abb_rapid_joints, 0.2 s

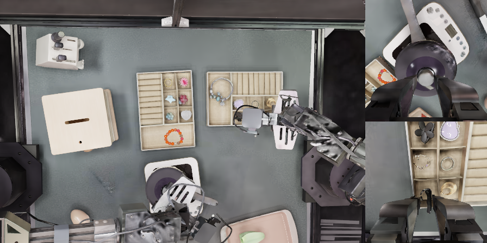R joints -37 -5 46 -2 51 -34, 160 -285 46, -2 -5 -100, 100 -3 -2, 17. L joints -4 22 -2 0 70 28, -30 20 113, 0 1 -100, -82 57 1, 25. Camera 211 39 868, -7 -7 -99, -1 -100 7
T_ROB_R: MoveAbsJ [-37.5,-4.7,45.9,-2.2,51.4,-33.6], vmax, fine, tool0;
T_ROB_R: g_MoveTo 16.7;
T_ROB_L: MoveAbsJ [-3.6,22.0,-2.4,0.0,69.8,28.1], vmax, fine, tool0;
T_ROB_L: g_MoveTo 25.1;

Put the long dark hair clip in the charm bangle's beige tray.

T_ROB_R: MoveAbsJ [-36.9,-3.5,45.6,-2.4,50.6,-33.2], vmax, fine, tool0;
T_ROB_R: g_MoveTo 2.5;
T_ROB_L: MoveAbsJ [-4.0,22.3,-2.1,0.3,69.5,27.7], vmax, fine, tool0;
T_ROB_L: g_MoveTo 0.0;
